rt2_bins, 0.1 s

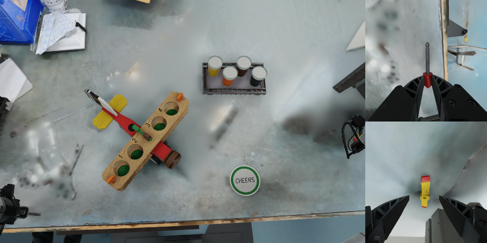R 414 -655 39, 30 -40 -87, 79 61 -1, 69. L 199 528 41, 1 10 -99, -99 14 1, 20. Camera 120 6 1026, 34 -2 -94, -5 -100 0

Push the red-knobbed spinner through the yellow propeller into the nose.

0 128 128 128 128 128 128 56 128 128 128 128 128 128 255
